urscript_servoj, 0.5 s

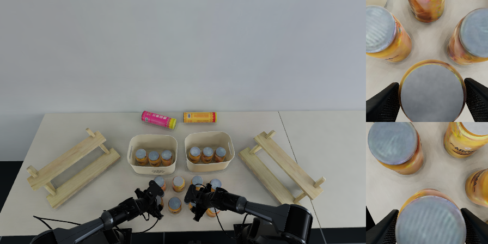R joints 59 78 -35 4 31 -8, 137 -62 106, 16 33 -93, 90 -45 0, 63. L joints -54 65 -23 7 28 -7, 145 124 109, 28 -30 -91, -73 -68 0, 63. Camera -84 21 1085, 57 -3 -82, -4 -100 1
servoj([1.0360, 1.3549, -0.6172, 0.0622, 0.5333, -0.1450]) # right
rq_move(102) # right
servoj([-0.9483, 1.1307, -0.4068, 0.1214, 0.4820, -0.1210]) # left
rq_move(102) # left

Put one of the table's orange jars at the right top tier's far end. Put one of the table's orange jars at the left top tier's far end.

servoj([1.0168, 1.2917, -0.6754, 0.0325, 0.6445, -0.0871]) # right
rq_move(202) # right
servoj([-0.8756, 1.0679, -0.4575, 0.0786, 0.5938, -0.0525]) # left
rq_move(202) # left
